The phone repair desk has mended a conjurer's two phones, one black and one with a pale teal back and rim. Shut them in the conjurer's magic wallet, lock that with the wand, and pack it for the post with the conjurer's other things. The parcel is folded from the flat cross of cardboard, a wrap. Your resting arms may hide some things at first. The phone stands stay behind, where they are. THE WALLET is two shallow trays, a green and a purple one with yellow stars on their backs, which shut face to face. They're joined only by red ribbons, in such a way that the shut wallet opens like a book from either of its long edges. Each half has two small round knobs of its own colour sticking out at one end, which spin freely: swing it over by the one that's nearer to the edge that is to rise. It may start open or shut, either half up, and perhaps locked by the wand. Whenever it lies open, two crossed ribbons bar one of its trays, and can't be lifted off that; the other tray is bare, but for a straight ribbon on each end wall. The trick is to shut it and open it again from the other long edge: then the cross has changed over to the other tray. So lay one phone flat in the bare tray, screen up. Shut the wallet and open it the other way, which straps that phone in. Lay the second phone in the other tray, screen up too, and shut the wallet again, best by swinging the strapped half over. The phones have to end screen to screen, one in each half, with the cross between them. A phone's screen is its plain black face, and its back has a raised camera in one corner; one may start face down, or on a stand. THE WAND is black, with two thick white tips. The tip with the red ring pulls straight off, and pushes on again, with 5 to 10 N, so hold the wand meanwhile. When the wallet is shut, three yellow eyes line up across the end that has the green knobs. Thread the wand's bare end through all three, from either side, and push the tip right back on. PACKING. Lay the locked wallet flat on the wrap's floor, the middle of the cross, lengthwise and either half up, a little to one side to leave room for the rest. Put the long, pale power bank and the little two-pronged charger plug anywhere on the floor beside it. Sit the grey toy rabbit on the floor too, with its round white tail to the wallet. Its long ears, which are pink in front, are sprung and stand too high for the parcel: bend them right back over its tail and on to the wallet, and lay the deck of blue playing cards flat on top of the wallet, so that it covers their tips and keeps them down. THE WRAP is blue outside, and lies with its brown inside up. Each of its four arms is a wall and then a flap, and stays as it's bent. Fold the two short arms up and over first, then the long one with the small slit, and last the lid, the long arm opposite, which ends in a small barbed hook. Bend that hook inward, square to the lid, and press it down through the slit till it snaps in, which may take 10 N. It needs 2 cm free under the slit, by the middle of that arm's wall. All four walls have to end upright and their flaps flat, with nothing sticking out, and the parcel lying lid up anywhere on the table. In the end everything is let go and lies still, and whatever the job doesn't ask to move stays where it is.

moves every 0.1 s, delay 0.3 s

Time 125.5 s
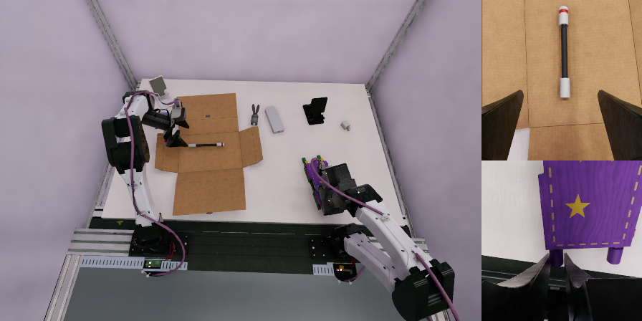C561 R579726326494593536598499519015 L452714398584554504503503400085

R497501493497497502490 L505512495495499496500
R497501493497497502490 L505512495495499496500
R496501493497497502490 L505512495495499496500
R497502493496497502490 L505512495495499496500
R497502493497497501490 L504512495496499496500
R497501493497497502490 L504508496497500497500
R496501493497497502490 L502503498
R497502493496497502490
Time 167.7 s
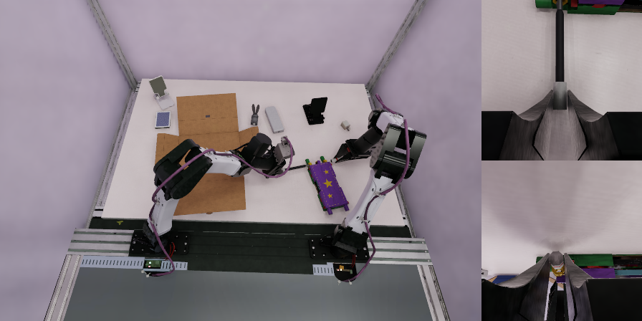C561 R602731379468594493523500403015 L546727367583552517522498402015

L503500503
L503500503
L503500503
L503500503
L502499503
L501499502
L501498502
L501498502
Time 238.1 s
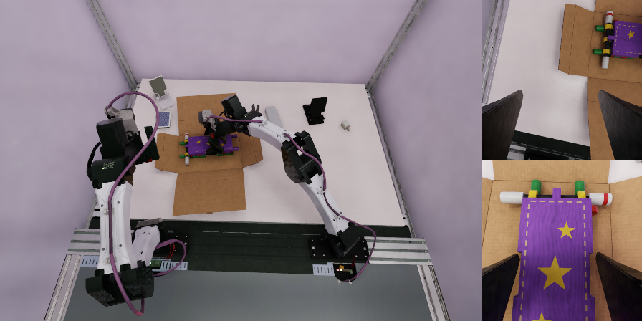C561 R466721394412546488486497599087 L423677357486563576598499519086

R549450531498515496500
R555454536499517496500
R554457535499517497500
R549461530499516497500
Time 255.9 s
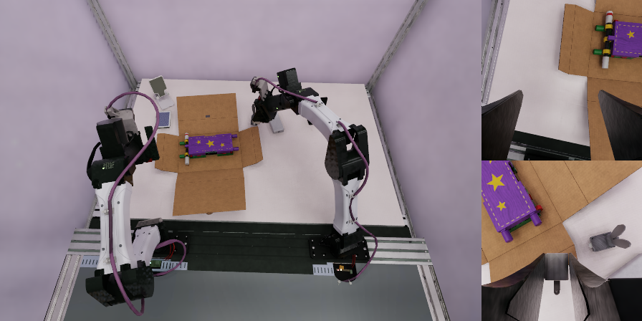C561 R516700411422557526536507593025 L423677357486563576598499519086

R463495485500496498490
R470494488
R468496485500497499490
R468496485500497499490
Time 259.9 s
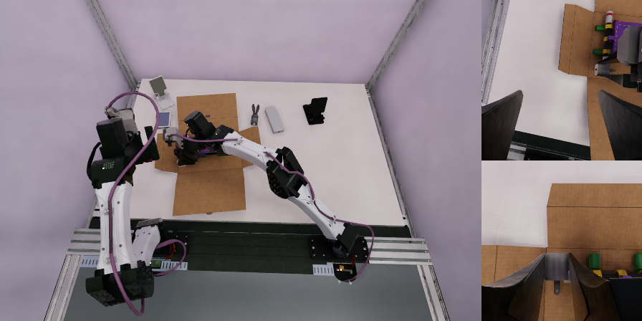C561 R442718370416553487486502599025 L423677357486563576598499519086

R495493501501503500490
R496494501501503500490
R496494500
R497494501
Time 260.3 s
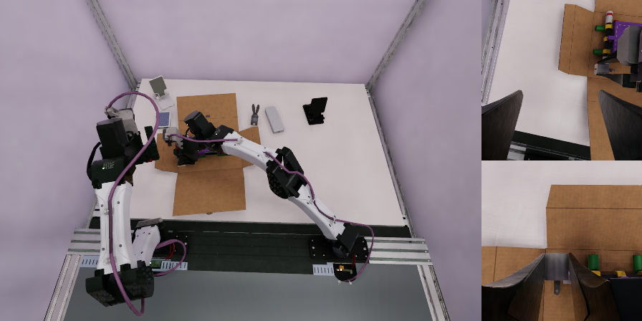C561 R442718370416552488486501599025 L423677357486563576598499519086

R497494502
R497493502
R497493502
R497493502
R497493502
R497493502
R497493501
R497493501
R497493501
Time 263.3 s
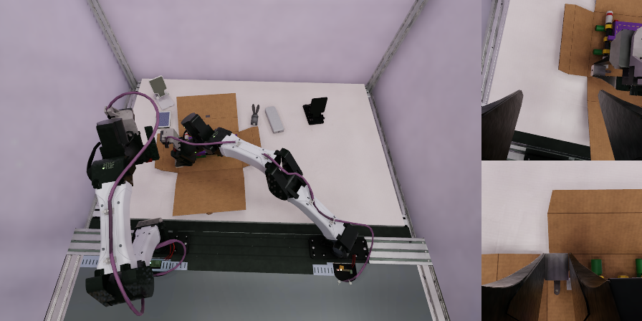C561 R440718369416553490489501599025 L423677357486563576598499519086

R501502499
R501503500
R500506500
R501509499
R501513499
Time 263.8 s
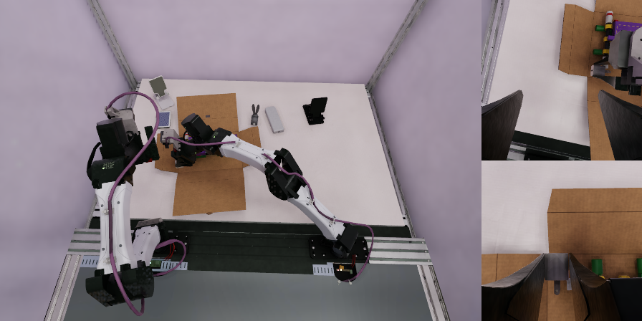C561 R440719369416553490489500599025 L423677357486563576598499519086

R501517499
R501515499
R500514500
R500514500
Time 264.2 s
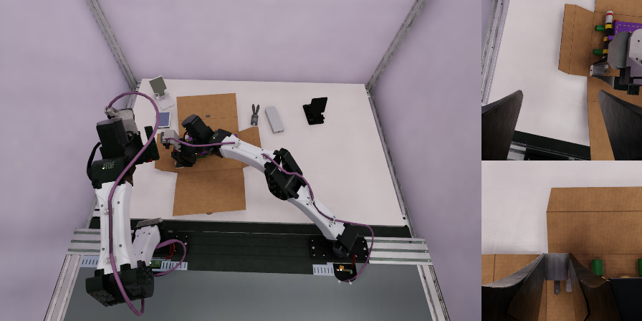C561 R440720369416553490489500599025 L423677357486563576598499519086

R501515499
R501516499
R501517499
R501515499
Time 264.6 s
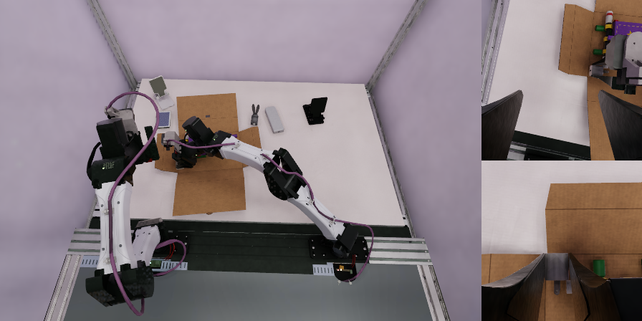C561 R440722369415552491489500599025 L423677357486563576598499519086

R501512499
R502511499
R502510499
R502510498
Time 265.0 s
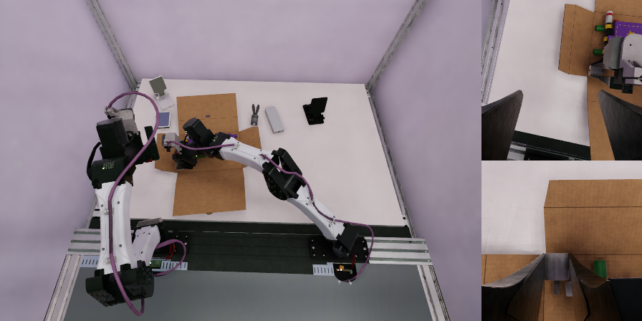C561 R440724369415552491489500599025 L423677357486563576598499519086

R502509498
R502509498
R502509498
R502510498
R502509498
R502509498
R502510498
R502510498
R502510498
R502509498
R502509498
R502508498
R501506499
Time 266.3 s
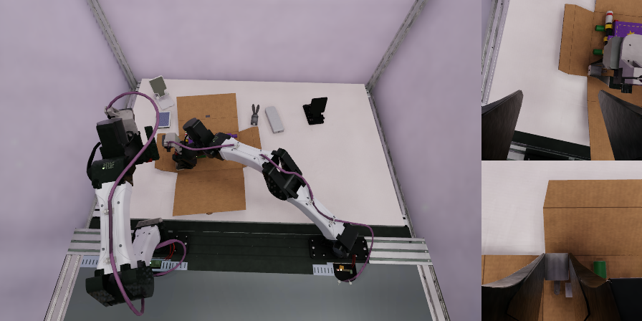C561 R440724369415552491489500599025 L423677357486563576598499519086

R501506499
R501505499
R501504499
R501505499
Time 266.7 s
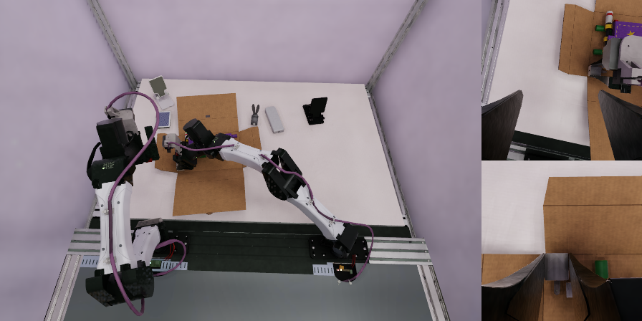C561 R440725369415552491489500599025 L423677357486563576598499519086

R501505499
R501504499
R501504499
R501504499
R501504499500500499514
R501504499500500499509
R501504499500500499508
R501504499
R501504499
R501504499
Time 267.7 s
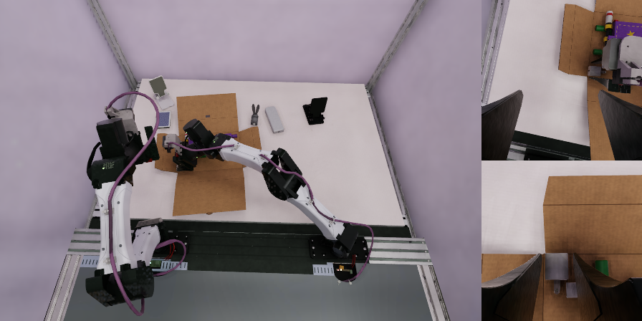C561 R440725369415552491489500599034 L423677357486563576598499519086

R502501499
R502498499
R502490499
R502482499
R504469501
R505455504500501500500
R513442508499503499500
R524438511498506497500
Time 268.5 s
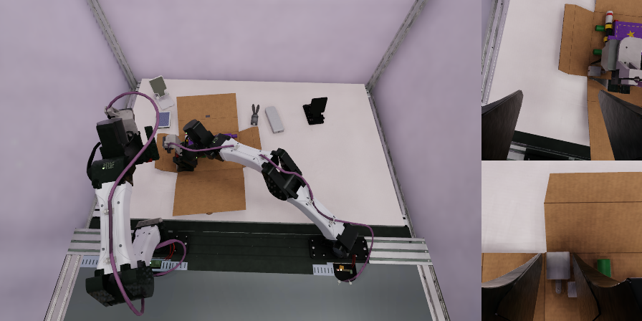C561 R440726369416553491489500599034 L423677357485563576598499519086

R538446514496510493510
R547447518495513492510
R550444524496515493508
R551447526497516494508
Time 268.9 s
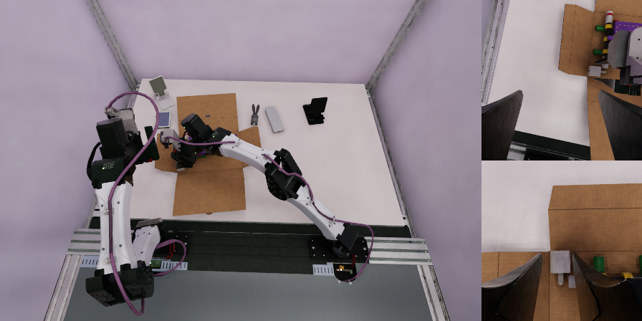C561 R442719369418556490490503599035 L423677357485563576598499519086

R552457525497517494508
R552466523496517493506
R539474515497513495500
R538473518498514496508
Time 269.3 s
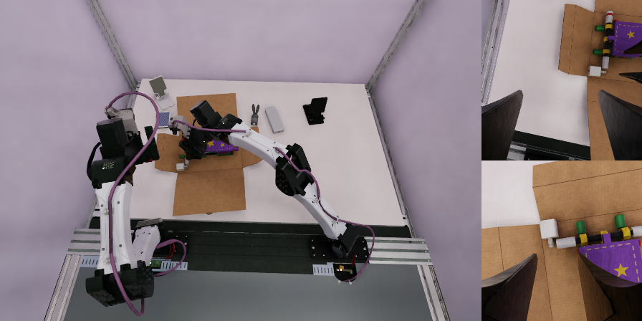C561 R454709376422562499504507600047 L423677357485563576598499519086

R540472519498515496508
R547470523498517495505
R538467518499513497500
R541468521500514498507
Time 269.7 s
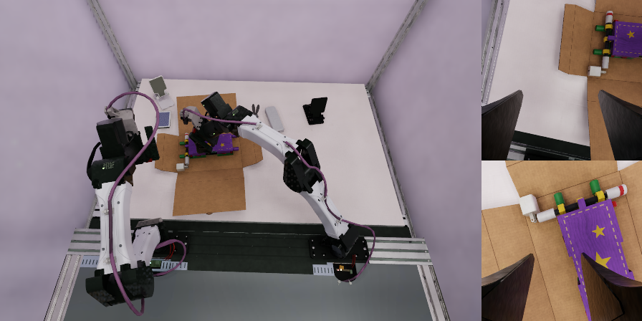C561 R464708382427568506518510598055 L423677357485563576598499519086

R542470520500515498507
R546472522499517497506
R549471524500519497508
R551471527500520497508
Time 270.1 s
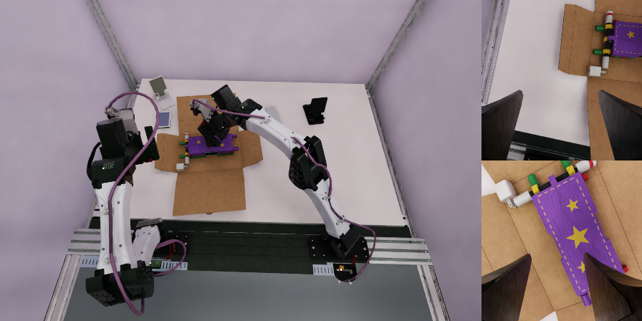C561 R473706388431571514530511595059 L423677357485563576598499519086

R552473526500520497505
R550475526500520497508
R550477524500520497507
R549479523500520497506
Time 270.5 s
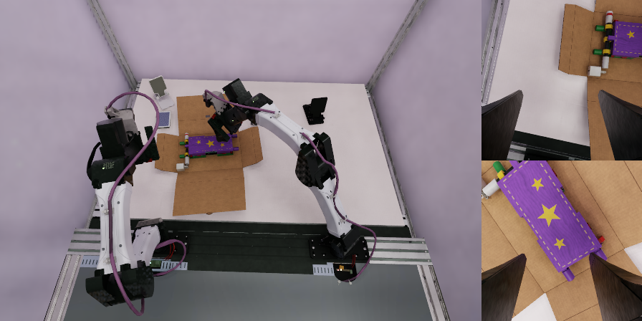C561 R486705396438575524547511588071 L423677357485563576598499519086

R550481523501520497508
R550480524502520497508
R550480524502520498505
R549480525503520498500
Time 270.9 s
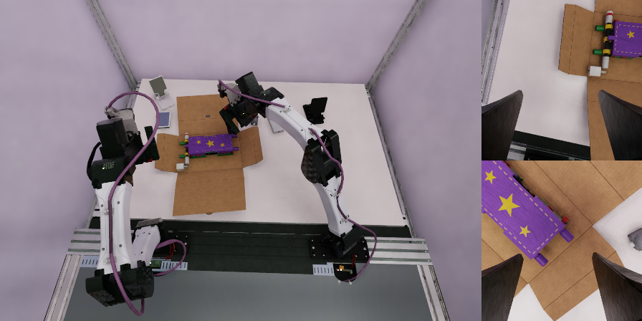C561 R497705403446577532560509579078 L423677357485563576598499519086

R549482525503520499500
R548483526504520499500
R535480519505515500500
R534479522506515500500
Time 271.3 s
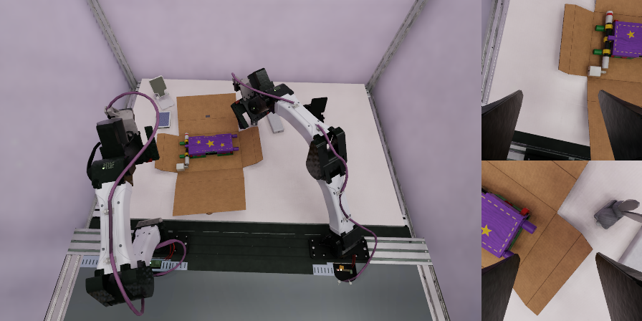C561 R510707411456580540574507567086 L423677357485563576598499519086

R534481524507515500500
R540484529507517500500
R532485523506514501500
R534491527506515501500
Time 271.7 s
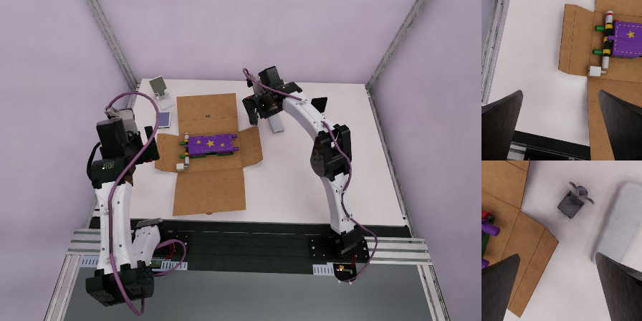C561 R522709418466582546585505553086 L423677357485563576598499519086

R532498528506514500500
R530503528505514500500
R526506525504512500500
R523512522503511500500
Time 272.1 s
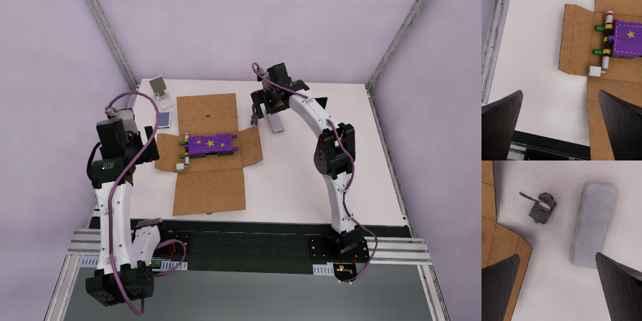C561 R531708424473580553590503542086 L423677357485563576598499519086

R519510519503509500500
R514507518504507500500
R513506516504506500500
R512507513503505500500
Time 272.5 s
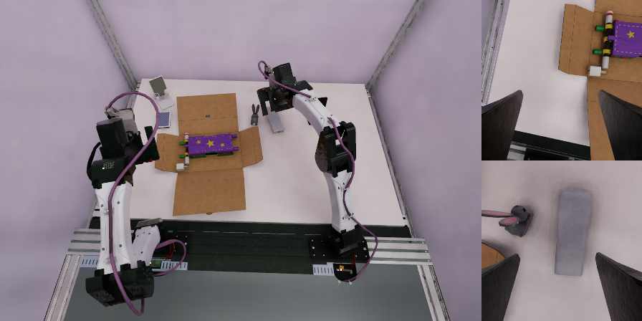C561 R537712430478579558594501534086 L423677357485563576598499519086

R513507512502505500500
R512504510502505500500
R511504509502504500500
R510505507502504499500
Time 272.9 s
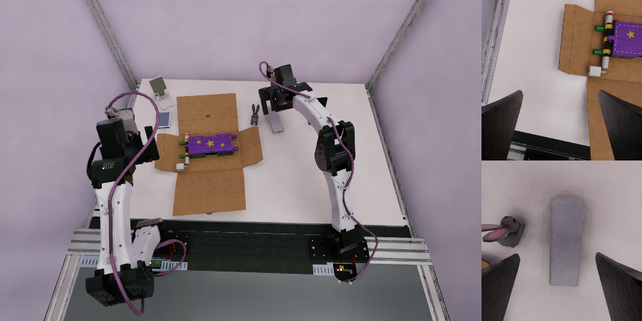C561 R538714433480577560595501531086 L423677357485563576598499519086

R510506506502503499500
R510505505501503499500
R509502505501503500500
R509498506502503500500
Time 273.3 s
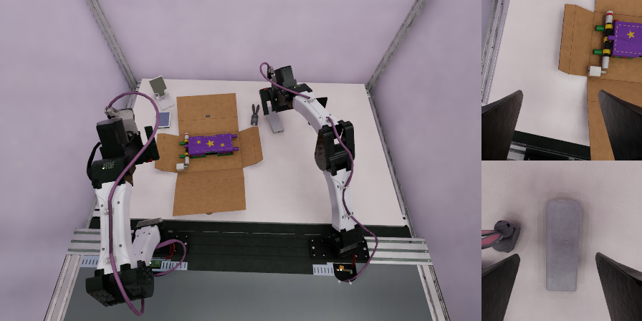C561 R539716434481577561596501529086 L423677357485563576598499519086

R509497506502503500500
R509498505501503500500
R509498504501503500500
R509498504501503500500
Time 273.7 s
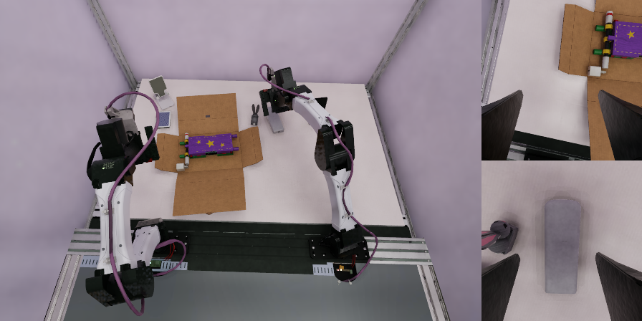C561 R539717434481577561596501529086 L423677357485563576598499519086

R509498504501503500500
R509498504501503500500
R509498504
R509498504
R506498503
R503498502
R501498501
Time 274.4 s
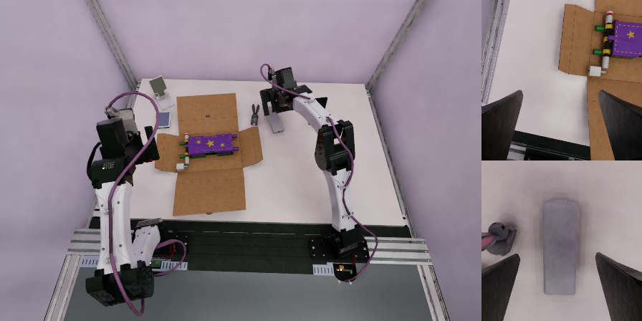C561 R539717435481577561596501528086 L423677357485563576598499519086

R501498501
R501498501
R501498501
R501498501
R501498501
R501498501
R501498501
R501498501
R501498500
R501498501
hold
R498502499
R496506498
R495514497500501500487
R495518496500501500487
R496513498501502500490
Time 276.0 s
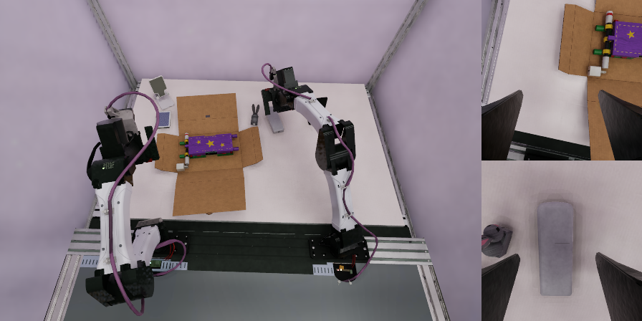C561 R541718436483576562596500526086 L423677357485563576598499519086

R495511500
R493507501
R493507501
R493507499
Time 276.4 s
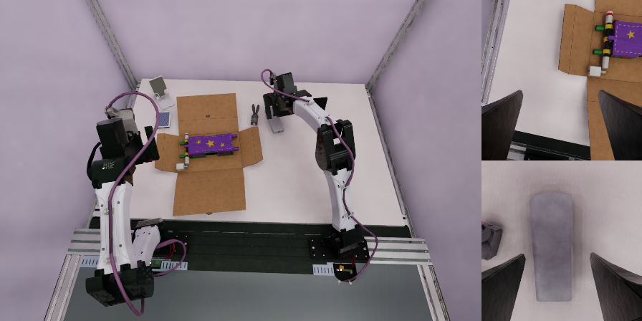C561 R542724434485578561597500524073 L423677357485563576598499519086

R493507499
R493506500
R493508500
R493509499
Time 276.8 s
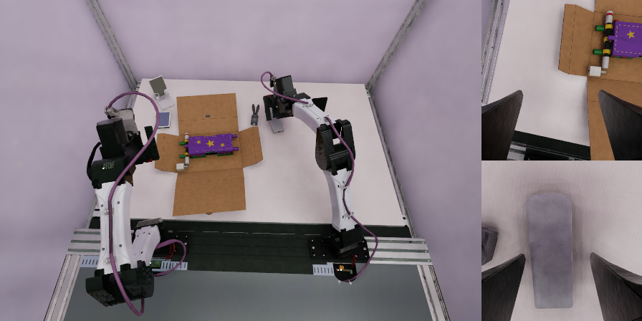C561 R542726434485577562597500523073 L423677357485563576598499519086

R494510498
R494511497
R494509497
R494507497
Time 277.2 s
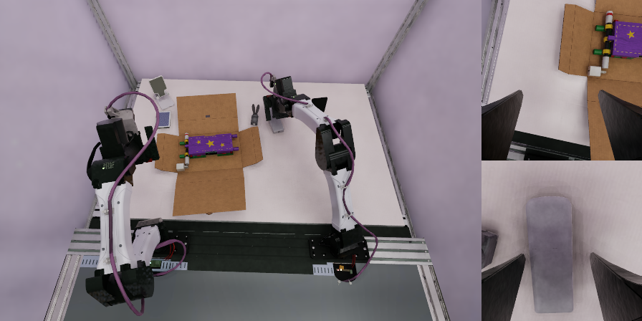C561 R542727435485576563597500523073 L423677357485563576598499519086

R494505498
R494504497
R494504497
R494504497
